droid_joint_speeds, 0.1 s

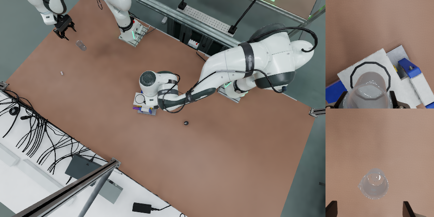R joints -8 -13 -34 -150 -10 140 -124, 319 -811 150, 0 0 -100, 100 -1 0, 89. L joints -25 29 -26 -99 13 127 -138, 435 24 153, 0 -1 -100, 99 -15 0, 59. Camera 594 201 971, -16 -10 -98, -51 86 -1

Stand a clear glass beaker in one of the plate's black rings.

[0.00, 0.00, 0.00, 0.00, 0.00, 0.00, 0.00, 0.00, 0.00, 0.00, 0.00, 0.00, 0.00, 0.00, 0.00, 0.78]
